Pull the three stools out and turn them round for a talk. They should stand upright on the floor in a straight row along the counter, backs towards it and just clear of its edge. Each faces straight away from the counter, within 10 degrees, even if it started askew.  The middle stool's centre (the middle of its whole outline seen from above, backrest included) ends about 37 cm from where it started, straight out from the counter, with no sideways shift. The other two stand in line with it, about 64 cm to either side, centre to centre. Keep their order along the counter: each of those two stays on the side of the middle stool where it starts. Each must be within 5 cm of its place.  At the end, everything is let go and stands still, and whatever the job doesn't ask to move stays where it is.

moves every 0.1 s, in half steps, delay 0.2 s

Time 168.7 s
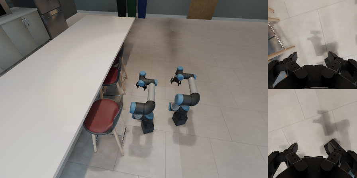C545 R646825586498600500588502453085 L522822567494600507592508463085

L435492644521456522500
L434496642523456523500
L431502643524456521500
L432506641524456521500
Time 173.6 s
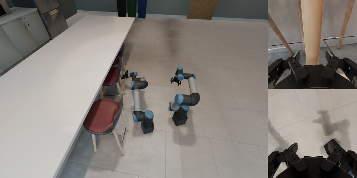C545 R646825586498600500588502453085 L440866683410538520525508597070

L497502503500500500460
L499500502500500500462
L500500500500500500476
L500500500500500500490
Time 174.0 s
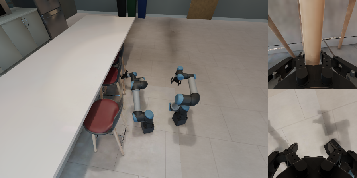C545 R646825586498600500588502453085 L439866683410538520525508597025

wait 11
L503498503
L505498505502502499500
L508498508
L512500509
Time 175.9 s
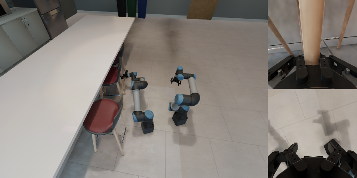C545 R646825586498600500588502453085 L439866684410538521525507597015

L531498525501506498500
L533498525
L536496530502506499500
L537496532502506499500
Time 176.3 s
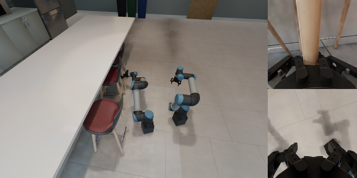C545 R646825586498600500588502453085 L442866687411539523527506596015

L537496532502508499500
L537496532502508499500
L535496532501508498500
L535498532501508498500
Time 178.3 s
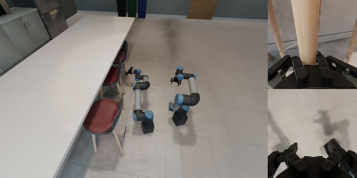C545 R646825586498600500588502453085 L462862710419540542546499589015

L526498526500510500500
L526500526501510498500
L527500524501510498500
L529500524502510499500
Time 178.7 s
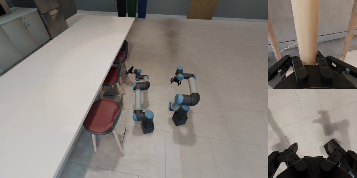C545 R646825586498600500588502453085 L465861714421540547551498586015

L528500526502510499500
L528498526502512499500
L527498524502512499500
L527498524502512499500
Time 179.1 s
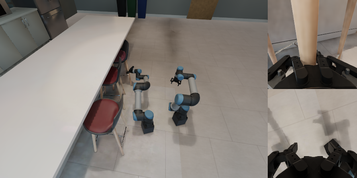C545 R646825586498600500588502453085 L468861718424540552555496583015

L529498524502510499500
L529500524502512499500
L529498522502512499500
L527498522502512499500
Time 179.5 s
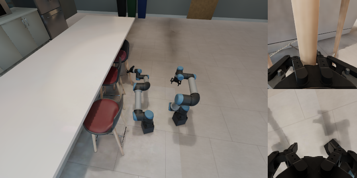C545 R646825586498600500588502453085 L471860721428539557560495580015

L527498522500512500500
L527500524502512501500
L527498522502512499500
L527498522502512499500
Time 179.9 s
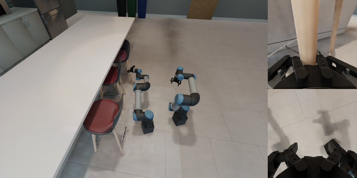C545 R646825586498600500588502453085 L474859725432539562565494576015

L524498519501510498500
L522498518500510500500
L519498513502508501500
L516500510502506501500
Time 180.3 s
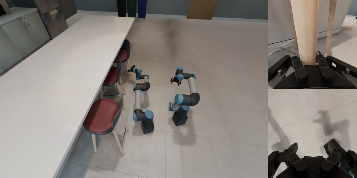C545 R646825586498600500588502453085 L477859728436538566569492572015

L513500506
L511500505
L512500503
L511500505
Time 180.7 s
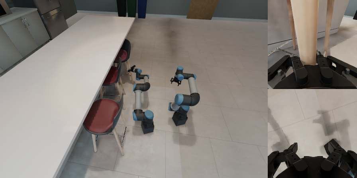C545 R646825586498600500588502453085 L478859729437537568571492570015

L512500503
L510500503
L510500503
L510500503
L510500503
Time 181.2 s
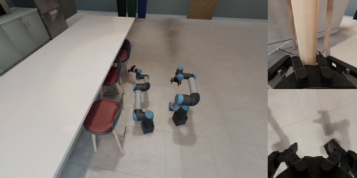C545 R646825586498600500588502453085 L478859729437537568571492570015

L510500503
L510500503
L510500503
L510500503498502499540
L510500503498502499540
L510498503498502499539
L508496502500502500527
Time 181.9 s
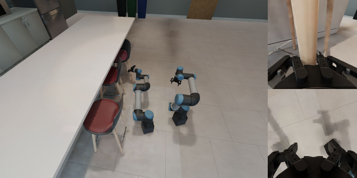C545 R646825586498600500588502453085 L478859729437538568571492570022

L508496502500500500516
L508496502
L506498502
L506502502
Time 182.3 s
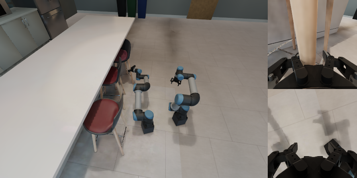C545 R646825586498600500588502453085 L478859729437537568571492570055

L506502502
L506502502
L504500501
hold
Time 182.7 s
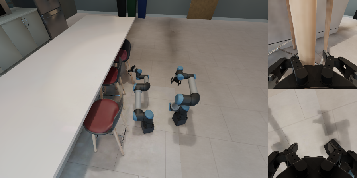C545 R646825586498600500588502453085 L479859729437538568571492570055

hold
L510496492500502500530
L519490484500502500530
L534476466500500500528
L541466455500498500517
L545454433502498501506
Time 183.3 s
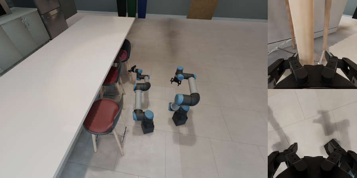C545 R646825586498600500588502453085 L481859728438538569572492569074

L541448422
L517448420502496501500
L492454428
L447460426501492502500
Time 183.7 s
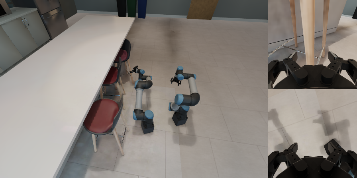C545 R646825586498600500588502453085 L490852714437538568571493570085

L416462420501490504500
L381466417503486505500
L368468420503488505500
L372472437504494507500
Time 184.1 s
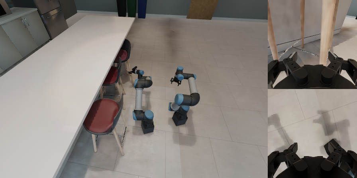C545 R646825586498600500588502453085 L481847702434537565568494573085

L382474452504500509500
L380474468500500516500
L367478471496496522500
L372482477490490524500
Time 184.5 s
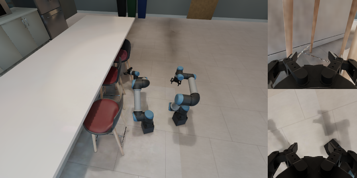C545 R646825586498600500588502453085 L459842692431532564567496574085

L383486480486486523500
L415492484485488517500
L433496487488490513500
L463502490494494507500
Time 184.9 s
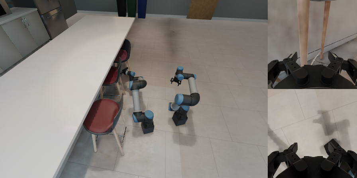C545 R646825586498600500588502453085 L438838689423526559562510578085

L479504492
L491506494
L491504496
L491502496
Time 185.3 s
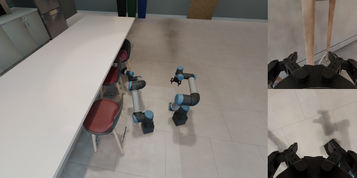C545 R646825586498600500588502453085 L433838688420525555560515579085

L491504496
L491504494
L491504494
L491504494
L491502496
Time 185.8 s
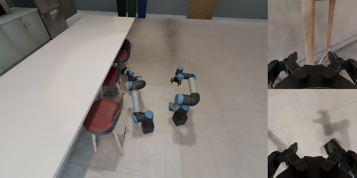C545 R646825586498600500588502453085 L433838688420525555560515579085

L491502496
L495502497
L495504497
L495504497
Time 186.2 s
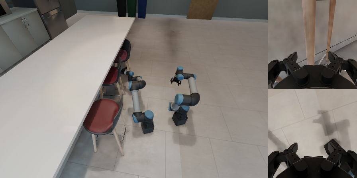C545 R646825586498600500588502453085 L432838688420525555559515579085

L495502497
L495502497
L495502497
L497502497
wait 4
L483506508
L469510517
L447518529
L439520536
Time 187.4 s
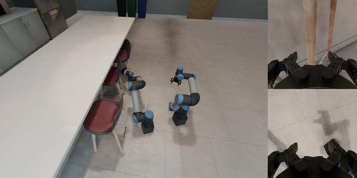C545 R646825586498600500588502453085 L429839689420524555559515579085

L436522539
L442520539
L454516531500500500485
L464514526500500500485
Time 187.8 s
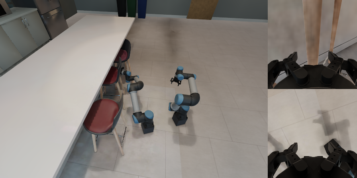C545 R646825586498600500588502453085 L420842694420524555559515579085

L479510515500500500471
L487508511498500499485
L495504505498500499460
L497502503500500500460
